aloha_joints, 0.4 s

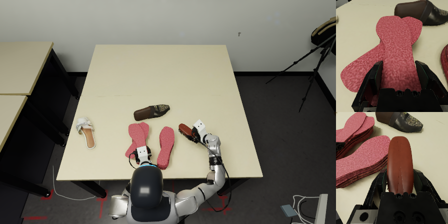R joints -53 -63 10 17 35 44 57, 377 -202 151, 58 58 -57, 70 -71 -1, 43. L joints -25 7 -27 -29 -35 47 69, 325 75 66, 90 22 -38, 23 -97 0, 57. Camera -108 -47 1121, 55 -3 -84, -3 -100 2
[-0.434, 0.128, -0.473, -0.508, -0.608, 0.822, 1.210, 0.70, -0.923, -1.094, 0.183, 0.300, 0.613, 0.760, 0.998, 0.52]

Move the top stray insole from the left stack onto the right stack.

[-0.574, 0.127, -0.247, -0.729, -0.954, 1.259, 1.242, 0.53, -0.923, -1.094, 0.183, 0.300, 0.613, 0.760, 0.998, 0.30]
